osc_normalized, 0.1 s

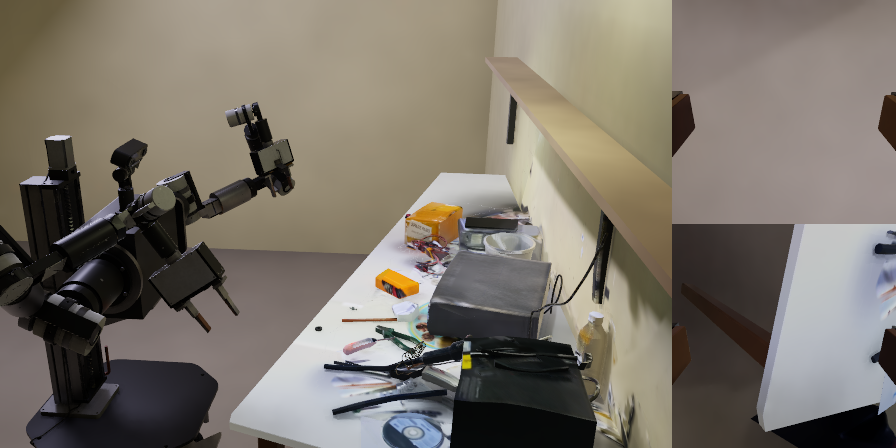R 448 -442 132, 57 -1 -82, 82 -2 57, 74. L 419 540 128, 28 -1 -96, -64 -74 -17, 74. Base. Head 0 23. Camera 844 -1806 866, -9 93 -34, 100 10 0

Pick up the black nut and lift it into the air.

[0.000, 0.000, 0.000, 0.000, 0.000, 0.000, -1.00, 0.000, 0.000, 0.000, 0.000, 0.000, 0.000, -1.00, 0.031, 0.000, -0.004, 0.000, 0.000]
